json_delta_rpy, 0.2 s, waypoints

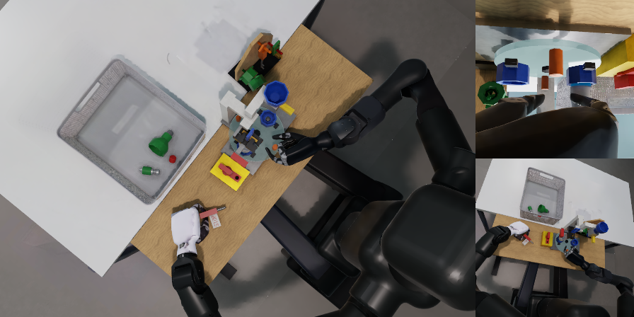R 382 -60 89, 82 10 -56, -12 99 1, 31, tips -31 95 160, -34 144 176, -32 94 110, -52 98 108, -68 101 103. L 417 216 39, -24 -38 -89, 82 -58 2, 15, tips -5 114 158, -5 155 166, 9 105 109, 27 109 111, 48 115 108. Camera 356 140 1351, 6 -8 -99, -81 -59 0

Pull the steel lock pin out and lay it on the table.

{"right": {"position": {"x": 0.0, "y": 0.0, "z": -0.6}, "rotation": {"roll": 0.1, "pitch": -0.1, "yaw": 0.3}, "grip": 0.58, "thumb": {"thumb_x": 0.0, "thumb_y": 0.9, "thumb_z": -0.3}, "index": {"index_x": 0.0, "index_y": -0.8, "index_z": -0.1}}, "left": {"position": {"x": 6.4, "y": 15.0, "z": -20.0}, "rotation": {"roll": -1.5, "pitch": 2.2, "yaw": 1.4}, "grip": 0.00, "thumb": {"thumb_x": 0.0, "thumb_y": -0.1, "thumb_z": 0.0}, "index": {"index_x": 0.0, "index_y": -0.2, "index_z": 0.0}, "little": {"little_x": 0.0, "little_y": 0.0, "little_z": -0.1}}}
